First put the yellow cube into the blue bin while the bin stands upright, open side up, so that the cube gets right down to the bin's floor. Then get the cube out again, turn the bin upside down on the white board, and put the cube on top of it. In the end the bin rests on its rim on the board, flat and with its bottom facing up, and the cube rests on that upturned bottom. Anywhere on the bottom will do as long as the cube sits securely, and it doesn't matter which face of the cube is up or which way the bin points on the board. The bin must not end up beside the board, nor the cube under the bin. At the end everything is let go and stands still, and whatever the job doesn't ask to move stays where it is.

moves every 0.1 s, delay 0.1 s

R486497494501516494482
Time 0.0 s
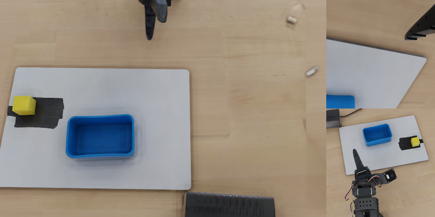C572 R496598311491580441485558580114

R472493487502532488482
R458490482503544483460
R450489477502550480470
R444491474500554479464
R439494471499555478480
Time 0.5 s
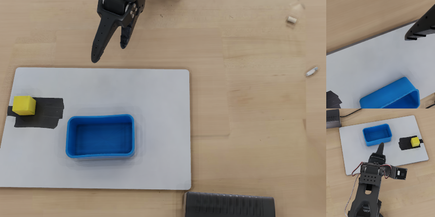C572 R479594303478587456555549568064

R438499471499554479483
R438503471499552479492
R444505475499546482492
R447506477499543484500
R462506484499530489500
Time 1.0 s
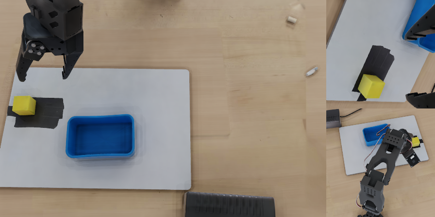C572 R458593292476592469593530520045

R475506491499520493500
R486505496499511497500
R495502499
hold
hold
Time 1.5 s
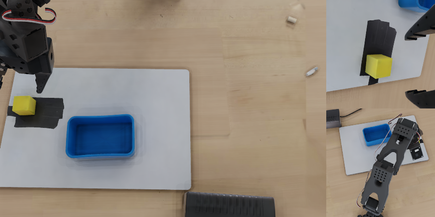C572 R451594289478594474597523499044

hold
hold
hold
hold
hold
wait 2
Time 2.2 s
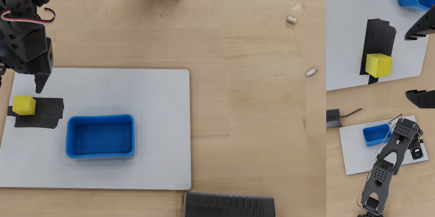C572 R451594289477594474597523499044

hold
R495509500
R491518499500502500500
R495514500
R496511499
R495511497499500501500
R495514498
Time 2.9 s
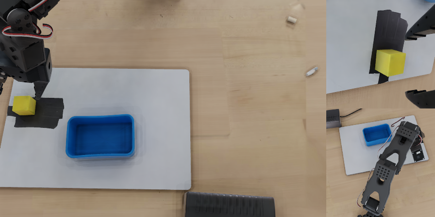C572 R448602289477594475597523497044

R496510498
R498507499
R498506498
R498506498
R498507498
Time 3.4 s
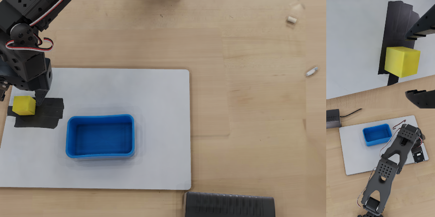C572 R446606288477594475597523496044

R498507497
R499505498
R500502499
hold
hold
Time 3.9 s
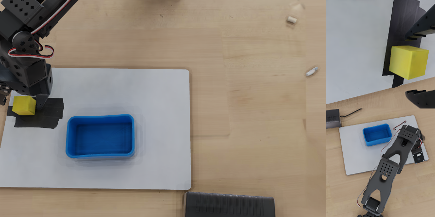C572 R446607287476594474597523496044

hold
R499499499499500500467
R499499499499501501467
R500501500500500500478
R500499500500500500485
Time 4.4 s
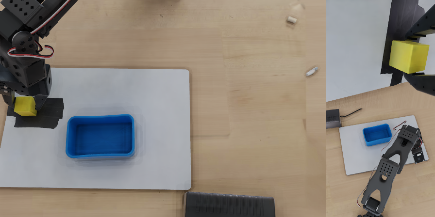C572 R445607287476593473597524496027

R501499500500500500485
R500500500500500500485
R501489500
R502478500
R510470495499499499490
R518465489498498500490
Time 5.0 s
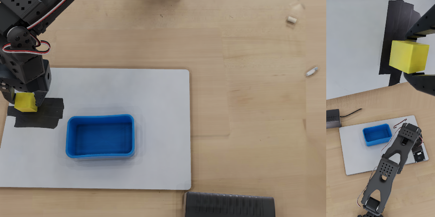C572 R446604288478595476598522496027

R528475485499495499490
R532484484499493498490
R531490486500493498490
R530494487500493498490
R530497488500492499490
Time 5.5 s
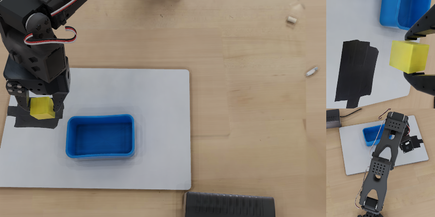C572 R461594281483595473598519505027

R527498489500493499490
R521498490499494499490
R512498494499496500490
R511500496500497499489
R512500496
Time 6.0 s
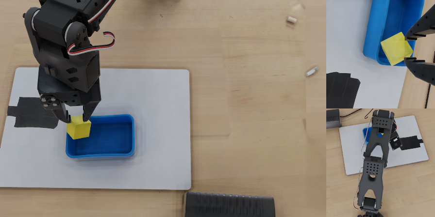C572 R469594277487595472597518514013

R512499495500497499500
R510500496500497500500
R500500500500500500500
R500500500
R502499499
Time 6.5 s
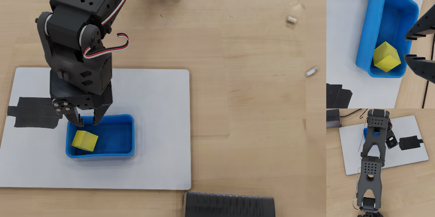C572 R473594276488595472597517517011

R502501499
R502503498498505499507
R502507496496511497507
R503509495494515496517
R504507492491518495513
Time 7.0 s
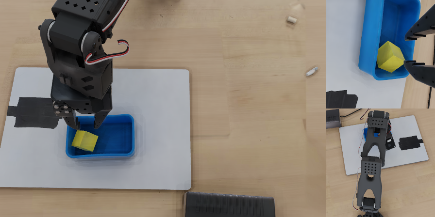C572 R472597275487594469599514501022

R505507494492516495516
R504506495493513496509
R504502496496506498506
R503499498
R502498499
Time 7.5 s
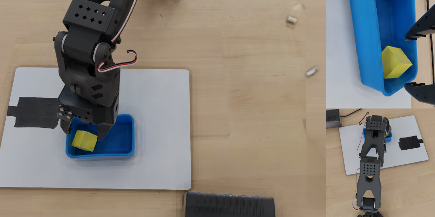C572 R473600273486592464598507482037

R502498499
R502498498
R502498498
R501498498
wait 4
R503502499
R505503498500498500500
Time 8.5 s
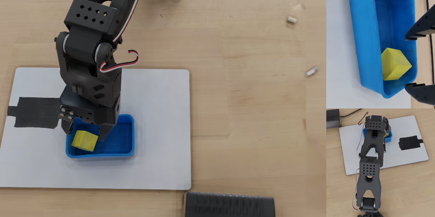C572 R474600273486592463598507482037

R506506498
R504508499
R503507500501499500500
R504505501501498500500
R506505501
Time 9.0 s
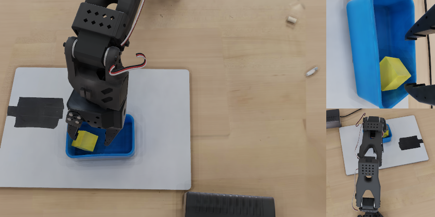C572 R476601271487591462598507484037

R505503500501498500500
R505501499501498500500
R506501500501497500500
R505502501
R501501501
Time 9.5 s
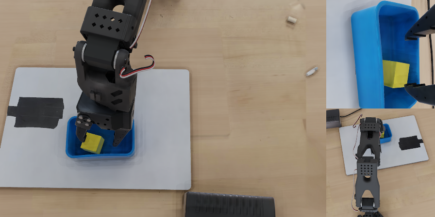C572 R479602271488592462599507487037

hold
hold
R496501502502503499500
R492501504504507497500
R491504503504507497500
R492510502505505498500
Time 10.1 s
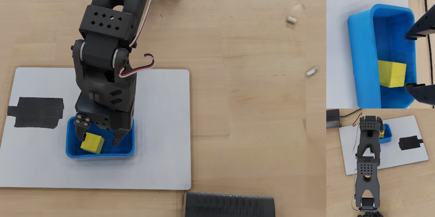C572 R478601271489592464598506483037

R495511501503503499500
R496510500
R497511500
R497511500
R497511500
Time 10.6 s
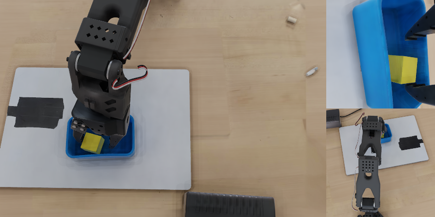C572 R477604271489593466598505482038

R498509500
R498506501
R498504501
R498504501
R499504501
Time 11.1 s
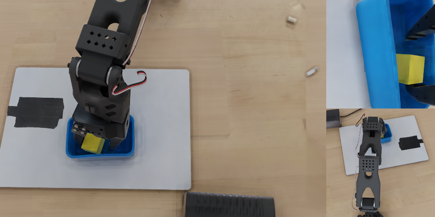C572 R477606270489594466598505481038

R498504502
R498502501
hold
hold
hold
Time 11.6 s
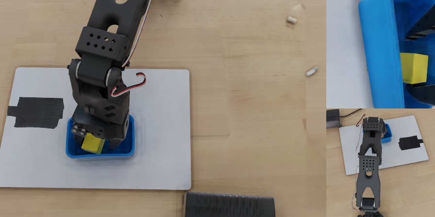C572 R476607270489594467598505481038

hold
R497500501500501500495
R497500501500501500495
R495500501501502500492
R495500501501502500495
R498500501500501500479
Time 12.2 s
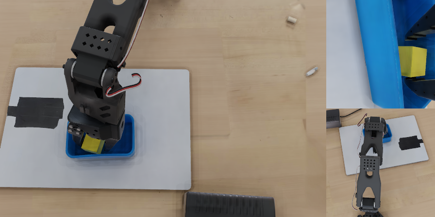C572 R474607270488594467598505478030

R500500501500500500481
R500499500500500500487
R501500501500500500488
R500499500500500500488
R501490500
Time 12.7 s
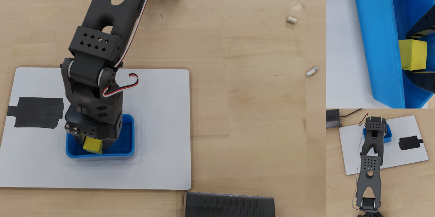C572 R474607271488594467597505478024

R500478499
R497471504499502500490
R493469509498504501490
R485475518498507501490
R481484526500510500490
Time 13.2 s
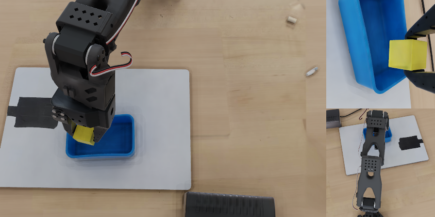C572 R471595275486594468596505473024

R484494524501509500490
R486503521499508501490
R485511522499509500490
R485513523500509500490
R491505512499505501490
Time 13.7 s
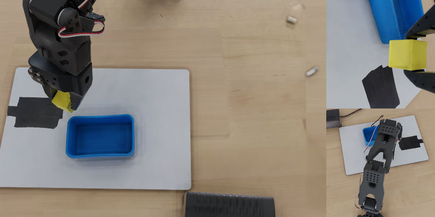C572 R464598286483594472591504459024

R496508506499502500490
R496511503499502501490
R496512505
R497511504500502500490
R498509503
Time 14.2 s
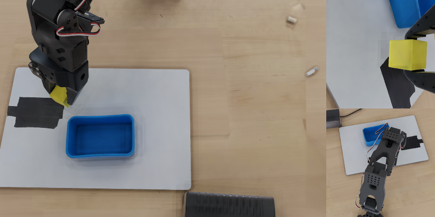C572 R461603289480594471589505454024

R499507502
R499507502
R499508501
R500509501
R500509501
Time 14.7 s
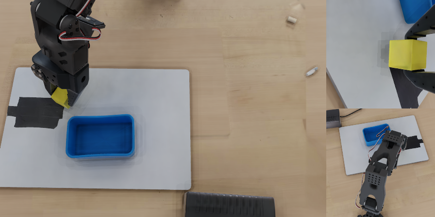C572 R460606290480594471588505453024

R500505500
R500503501
hold
hold
hold
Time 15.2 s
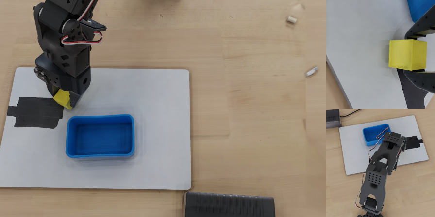C572 R461607290480594471588505453024

hold
R501501500500499500514
R502501499
R504494500500499500514
R506489501500498500505
R513477499494496503505
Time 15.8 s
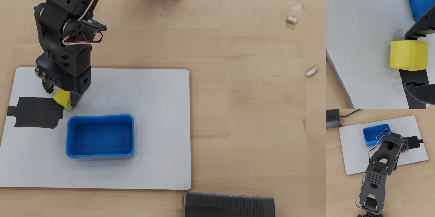C572 R461607290480594472588505453038

R521468497490493506500
R534467489481488509500
R543469483473485510500
R548482482473482507487
R548491482475481505487
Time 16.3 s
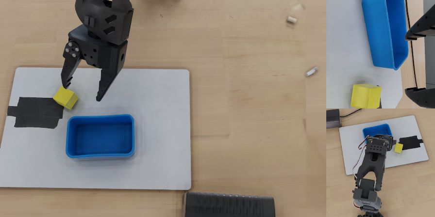C572 R476593286477578441595504468040

R536501486484485502487
R523506489490491501494
R511505494495496500500
R504505499
R502500500
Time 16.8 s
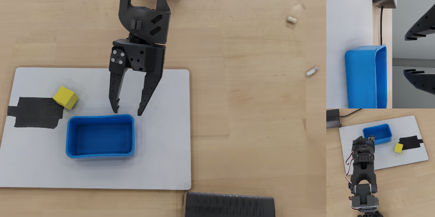C572 R488593280486561422599502485025

R502501500
R502500500
R502500500
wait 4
R500507494
R500513489
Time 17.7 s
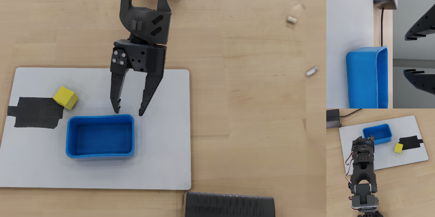C572 R488594280487561422599502485025

R500512493
R499507492
R499509491500499500500
R499510492
R499507493
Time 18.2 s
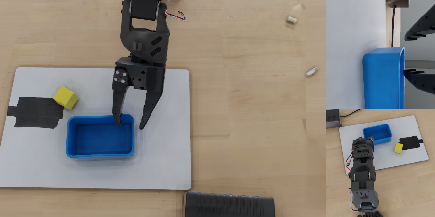C572 R488600276488563423599502486025

R500505494
R500504495
R499505495
R500505494
R500506495
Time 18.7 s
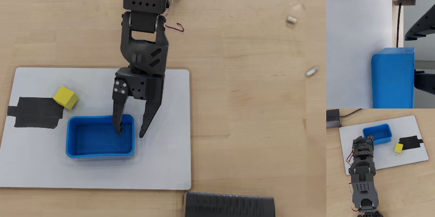C572 R488603274488563423599502486025

R500504496
R499502498
hold
hold
hold
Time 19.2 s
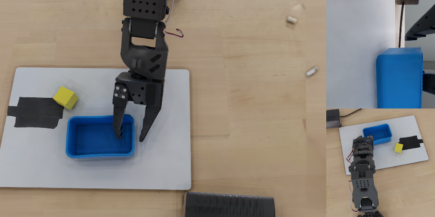C572 R488604273488563423599502486025

hold
hold
hold
R499500500500500500492
R497500500500501500492
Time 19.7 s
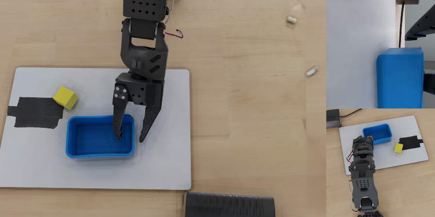C572 R488604273488562423599502486024

R496499500499502500488
R496499500500501500492
R497500501500501500485
R497500501500501500489
R499501501
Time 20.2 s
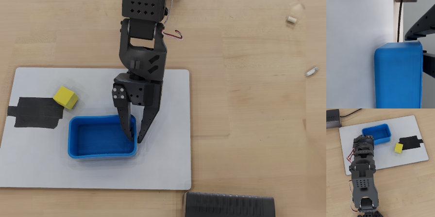C572 R487604272487561422599502485004

hold
R499501501
R499501502
R499494501502495507499
R500486500502489515499
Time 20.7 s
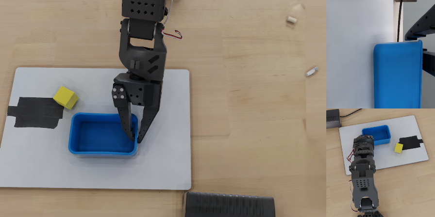C572 R487604272487562422599503486002

R498481500501482525499
R497479499499478532499
R495484499498477536499
R494487499497477539499
R494487499497477541499
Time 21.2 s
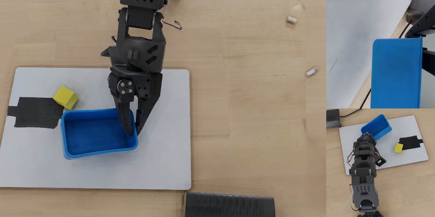C572 R486598272485557419582553523002

R494487499497479542500
R494488499497481543500
R494489500498482544500
R494495500500484544500
R494499500502485545500
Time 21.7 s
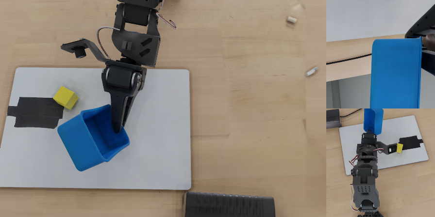C572 R484593272479539410506592538002

R493503501503487545500
R493503501503489545500
R494504501504490546500
R495504500504491546500
R495504500504492545500
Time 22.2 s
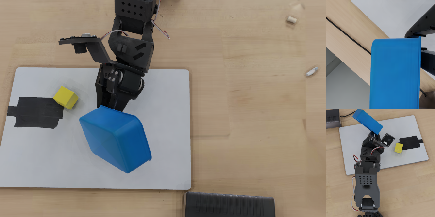C572 R481595272474524407427558536002

R496505500504494543500
R496503499502495535500
R498503499501497527500
R498500499499499515500
R498498499499500504500
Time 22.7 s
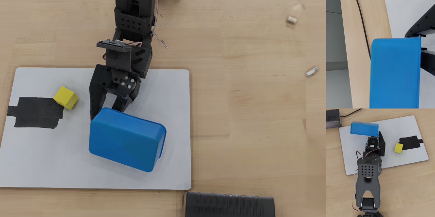C572 R481598272472514405404501529002

R498496499
R498496499
R498497499
R499498500
R499498499
R499498499
R499498499
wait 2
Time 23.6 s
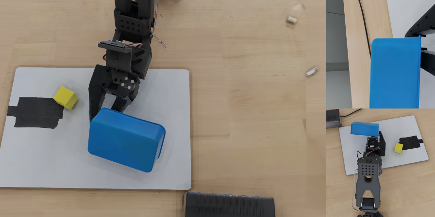C572 R480598272471513405404499529002

R500505500
R500511500498500501500
R501517502501500500500
R501520503503500499500
R501515503505500498514
R501513503507500497506
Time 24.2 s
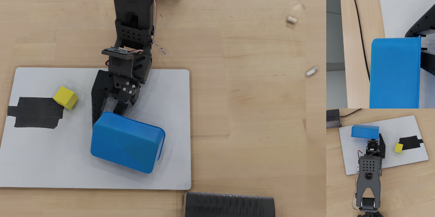C572 R480603272471512405404499529002

R502509504507500498505
R502506504506500498500
R502504505507500498500
R503504507508500497500
R504505513512500496506
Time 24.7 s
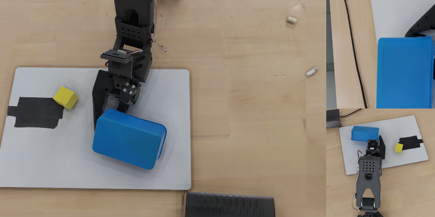C572 R480605273472520406404499529006

R505507517516500495505
R507507523520500494500
R507504525521501493500
R508502528520501494500
R509502530518501494500
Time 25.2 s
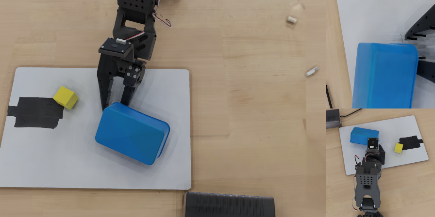C572 R483606283474550418404499529011

R508502528514501495500
R506502523510501497500
R504502514506501498500
R501502505503500499500
R501502502
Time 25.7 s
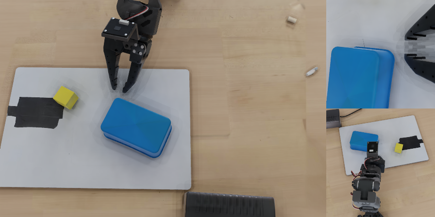C572 R486606293477565428405499530011

R501503503
R500502503
R501502502
R500502501
R500502501
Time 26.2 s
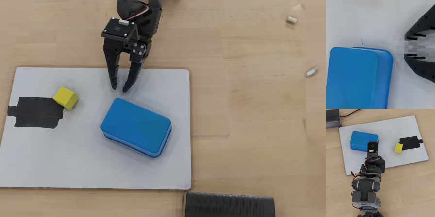C572 R486607293477566429405499530011

R501501501
hold
R501502501
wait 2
R500489503506501498508
R499478506512502496508
R486467499513506496519
R474466496516510495515
R460475491521514493518
R452488490525514489510
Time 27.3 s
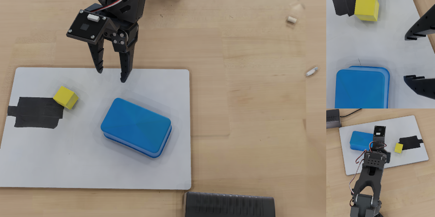C572 R478596295478588457409497541035

R465496492518510491506
R465498493518509490500
R468500493517507489500
R476502495513505491500
R484502497508504495500
